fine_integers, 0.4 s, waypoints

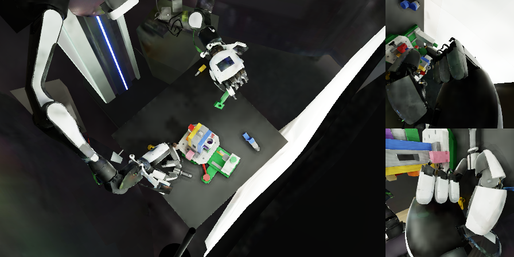R 517 -181 20, 35 13 -93, 36 -93 0, 16, tips 37 94 68, 39 51 73, 22 74 5, 36 74 -9, 47 74 -25. L 469 118 179, 32 -55 -77, 90 -9 43, 13, tips 43 -91 73, 42 -49 75, 28 -73 16, 41 -70 3, 56 -67 -11. Camera 691 -271 1244, -19 19 -96, 70 71 0
51735,-18064,1995,-29751,-5486,-5687,1606,3738,9405,6763,3919,5137,7303,2169,7423,482,3618,7368,-933,4712,7402,-2497,46879,11815,17911,19186,15278,-1338,1263,4346,-9057,7260,4222,-4909,7508,2787,-7273,1641,4133,-7017,271,5575,-6740,-1148

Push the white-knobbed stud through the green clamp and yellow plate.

46858,-15281,10381,-28460,-4035,-7201,0,3737,9420,6767,3920,5130,7306,2169,7423,481,3618,7367,-933,4710,7401,-2498,44325,7693,15143,15556,15928,-5277,0,4350,-9117,7276,4224,-4866,7525,2788,-7273,1642,4133,-7017,272,5579,-6740,-1144
